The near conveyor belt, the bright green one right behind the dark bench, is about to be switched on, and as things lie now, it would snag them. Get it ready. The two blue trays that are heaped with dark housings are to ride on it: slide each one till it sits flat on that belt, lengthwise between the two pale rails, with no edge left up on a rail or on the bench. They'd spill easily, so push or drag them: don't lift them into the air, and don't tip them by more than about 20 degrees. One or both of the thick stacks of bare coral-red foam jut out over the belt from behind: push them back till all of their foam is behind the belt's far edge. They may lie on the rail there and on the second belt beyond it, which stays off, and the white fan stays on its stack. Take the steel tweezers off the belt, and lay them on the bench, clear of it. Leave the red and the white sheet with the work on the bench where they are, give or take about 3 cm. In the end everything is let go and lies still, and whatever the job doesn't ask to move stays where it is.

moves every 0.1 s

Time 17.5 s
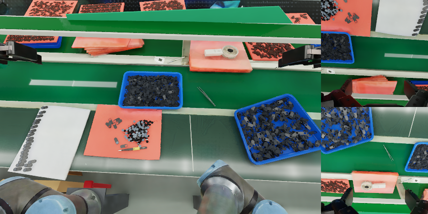C562 R581581323500586550400500501087 L401581329500587550400500500088

R500509506
R500517512501500500500
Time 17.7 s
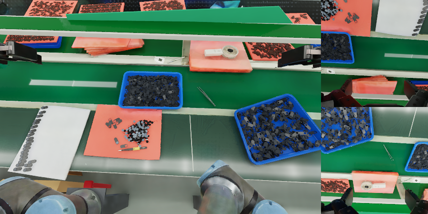C562 R581582324500586551400500501087 L401581329500587550400500500088

R500536525503501500500
R500548532505501500500
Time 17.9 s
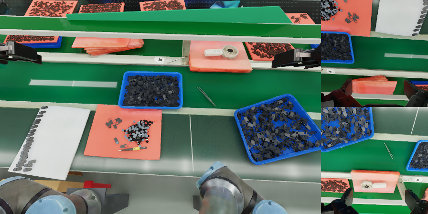C562 R581588329501585552400500501087 L401581329500587550400500500088

R499560540505501500500
R499561541505501500500
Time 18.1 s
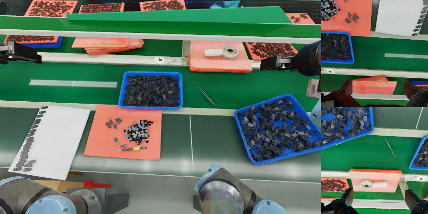C562 R581599336501583555400500502087 L401581329500587550400500500088

R499563542505501500500
R499563542505501500500
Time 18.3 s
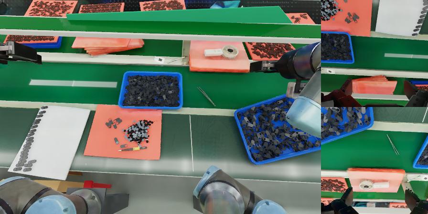C562 R581610343501581558400500502087 L401581329500587550400500500088

R499563542505501500500
R499563542505501500500
